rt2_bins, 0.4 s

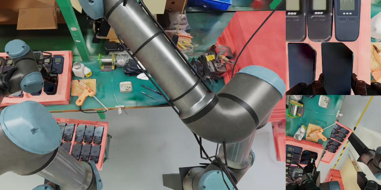R 512 106 505, -30 40 -86, -92 -35 16, 72. L 527 393 115, 1 0 -100, 0 -100 0, 53. Camera 69 -2 1035, 37 -8 -92, -8 -100 5

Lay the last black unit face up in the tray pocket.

0 128 128 128 128 128 128 44 127 128 137 128 128 128 65
